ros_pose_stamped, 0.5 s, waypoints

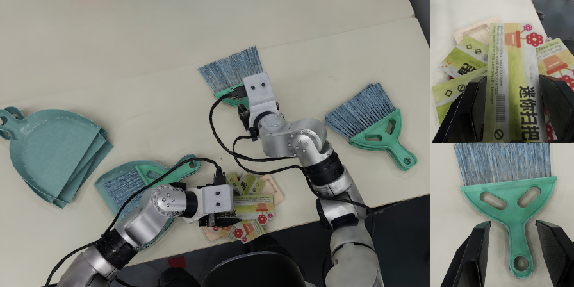R 394 -113 52, 67 4 -74, 7 -100 0, 41. L 198 -30 29, -17 -79 -59, -98 21 1, 47. Camera 88 38 937, 26 -6 -96, -23 -97 0
right_pose: {position: {x: 0.3940, y: -0.1130, z: 0.0517}, orientation: {x: -0.932, y: -0.031, z: -0.360, w: 0.011}}
right_gripper: {position: 0.0415}
left_pose: {position: {x: 0.1976, y: -0.0297, z: 0.0286}, orientation: {x: 0.564, y: -0.689, z: 0.282, w: 0.357}}
left_gripper: {position: 0.0466}

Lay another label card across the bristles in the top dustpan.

right_pose: {position: {x: 0.3938, y: -0.1130, z: 0.0516}, orientation: {x: -0.933, y: -0.032, z: -0.359, w: 0.009}}
right_gripper: {position: 0.0420}
left_pose: {position: {x: 0.1976, y: -0.0297, z: 0.0546}, orientation: {x: 0.561, y: -0.686, z: 0.286, w: 0.364}}
left_gripper: {position: 0.0396}
